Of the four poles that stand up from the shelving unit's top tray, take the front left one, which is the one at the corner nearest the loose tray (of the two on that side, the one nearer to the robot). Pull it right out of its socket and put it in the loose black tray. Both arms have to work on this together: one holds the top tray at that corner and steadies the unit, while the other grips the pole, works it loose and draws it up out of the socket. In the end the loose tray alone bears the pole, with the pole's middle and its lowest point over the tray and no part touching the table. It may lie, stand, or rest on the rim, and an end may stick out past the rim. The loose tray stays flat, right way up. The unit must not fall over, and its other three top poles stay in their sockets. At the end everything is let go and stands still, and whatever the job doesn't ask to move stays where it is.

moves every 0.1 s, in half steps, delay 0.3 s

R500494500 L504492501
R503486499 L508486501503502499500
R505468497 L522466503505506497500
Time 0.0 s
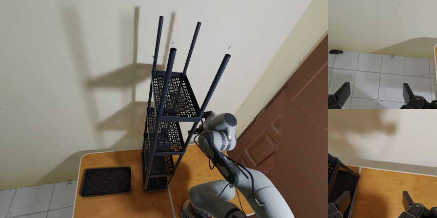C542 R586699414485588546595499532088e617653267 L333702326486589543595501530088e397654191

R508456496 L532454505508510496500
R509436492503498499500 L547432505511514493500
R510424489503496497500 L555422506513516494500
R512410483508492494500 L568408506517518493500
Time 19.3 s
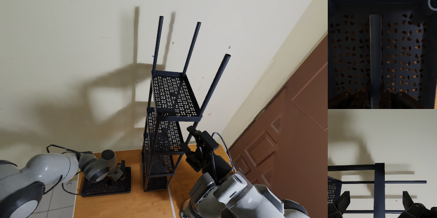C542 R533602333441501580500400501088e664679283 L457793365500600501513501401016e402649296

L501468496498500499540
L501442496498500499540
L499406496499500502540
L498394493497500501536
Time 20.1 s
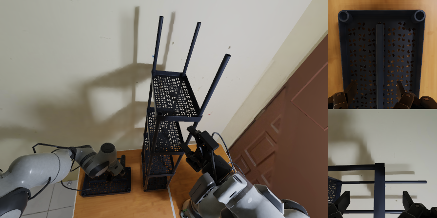C542 R533602333441501580500400501088e664679283 L457771366499600501514501401079e397641287

L501512496
L503504499
L503492497
L501492496
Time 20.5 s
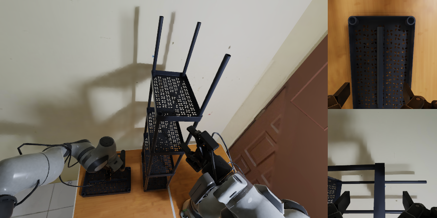C542 R533602333441501580500400501088e664679283 L457764365499600500514500401088e395637282

L499498497
hold
hold
hold
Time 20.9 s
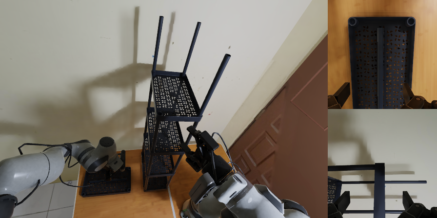C542 R533602333441501580500400501088e664679283 L457763365499600500514500401088e395638282

hold
hold
hold
hold
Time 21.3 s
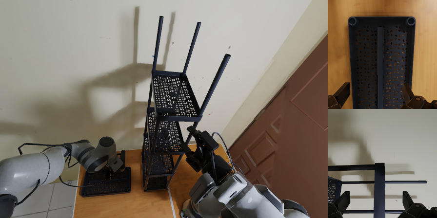C542 R533602333441501580500400501088e664679283 L457763365500600500514500401088e395638282

hold
hold
hold
hold
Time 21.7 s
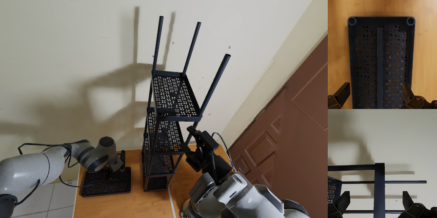C542 R533602333441501580500400501088e664679283 L457763365500600500514500401088e395638282

hold
hold
hold
hold
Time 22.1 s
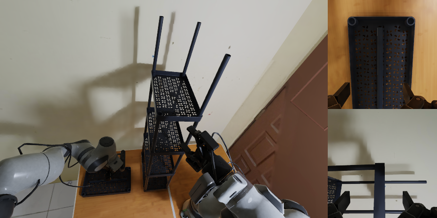C542 R533602333441501580500400501088e664679283 L457763365500600500514500401088e395638282

done
